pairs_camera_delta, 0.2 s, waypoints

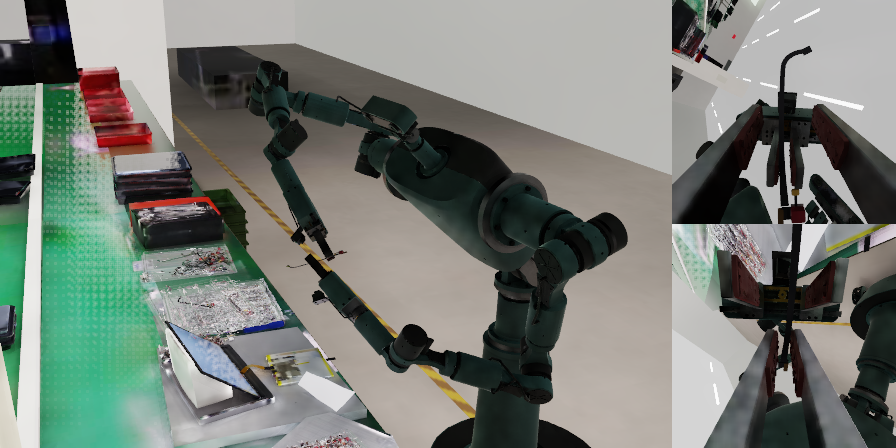R -17 64 1567, 45 81 -38, 18 33 93, 8. L -47 85 1565, -62 -68 39, -24 -32 -92, 37. Base. Camera 875, 0 -94 -34

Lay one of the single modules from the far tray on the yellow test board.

R: rotation rx=+0.0 ry=+0.0 rz=+0.0 grip=-6 | L: position x=-1 y=-1 z=-1 rotation rx=+0.2 ry=+0.2 rz=-0.6 grip=-29 | base forward=+0 left=+0 turn_left=+0.0
